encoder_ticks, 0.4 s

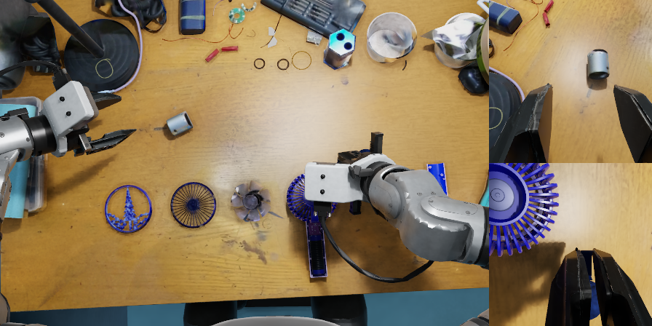R joints -64 -72 67 -46 38 60 13, 247 -113 44, 38 26 -89, 92 -2 38, 8. L joints -61 85 -68 20 -60 -2 -58, 319 202 88, 33 -72 -62, -91 -41 -1, 46. Camera 165 -4 714, 12 5 -99, -4 -100 -6
1315,1226,2807,1529,2481,2731,2201,8,1351,3011,1274,2271,1368,2027,1392,46

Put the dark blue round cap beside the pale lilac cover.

1285,1104,2963,1539,2189,2460,2362,1,1358,3000,1268,2231,1369,2040,1440,46
